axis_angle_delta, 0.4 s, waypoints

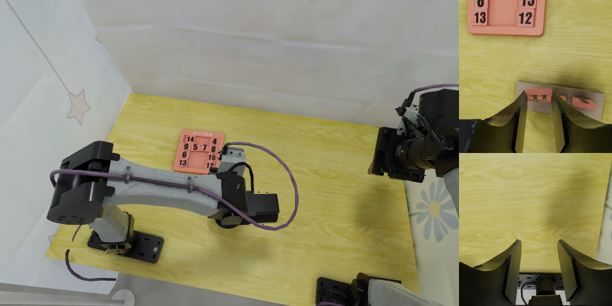R 264 -285 211, 46 3 -89, 2 -100 -2, 45. L 171 86 93, 67 27 -69, 19 -96 -19, 29. Camera -86 -3 781, 48 11 -87, 23 -97 0

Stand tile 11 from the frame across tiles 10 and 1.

right position: 0.0 0.0 0.0; gripper: 4.6
left position: -1.0 0.3 2.3; rotation: -0.18 -0.96 -0.23 26.0; gripper: 1.8
